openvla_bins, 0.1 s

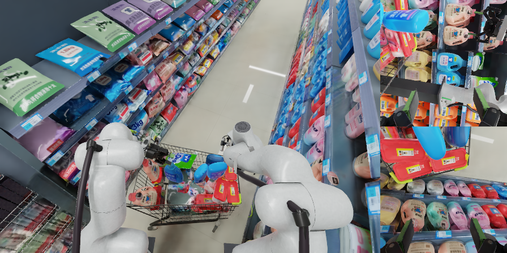R 303 177 1133, 19 51 84, 22 -85 47, 88. L -105 205 1146, 94 34 5, 26 -61 -75, 88. Camera 2151, 2 -63 -78

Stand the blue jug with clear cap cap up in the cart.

124 130 133 127 125 125 255 130 126 129 128 131 124 255
